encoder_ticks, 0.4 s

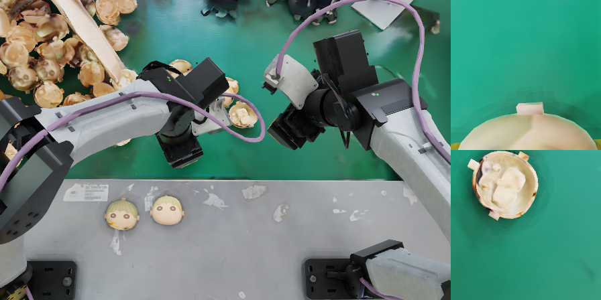R joints 20 78 53 -42 -12 -32, 279 -165 113, 31 33 -89, 79 -60 6, 69. L joints -47 115 75 -47 0 18, 253 27 5, 4 -4 -100, -90 -43 -2, 49. Camera -7 -8 849, 28 -6 -96, -1 -100 6
2270,2931,2656,1574,1916,1689,69,1513,3355,2901,1518,2047,2248,49

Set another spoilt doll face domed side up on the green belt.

2280,2960,2697,1541,1937,1725,70,1511,3360,2887,1491,2048,2259,38
